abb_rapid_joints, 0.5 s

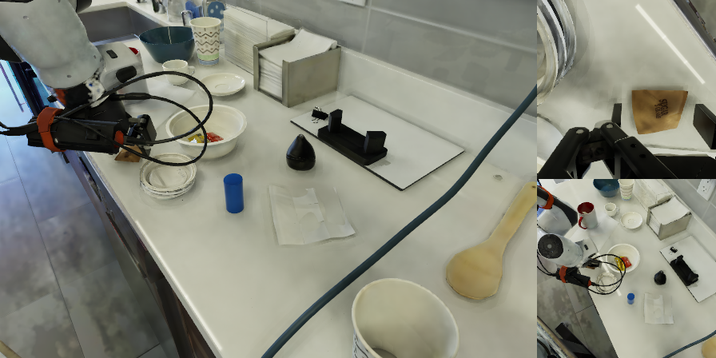R joints 36 11 -12 -147 117 178 -117, 421 100 13, 34 15 -93, -40 91 0, 69. Camera 64 -426 406, 67 40 -63, 51 -86 -1
MoveAbsJ [36.0,11.4,-12.4,-147.0,117.4,178.4,-116.5], vmax, fine, tool0;
g_MoveTo 69.1;

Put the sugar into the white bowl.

MoveAbsJ [36.0,11.4,-12.5,-147.0,117.4,178.1,-116.6], vmax, fine, tool0;
g_MoveTo 15.3;
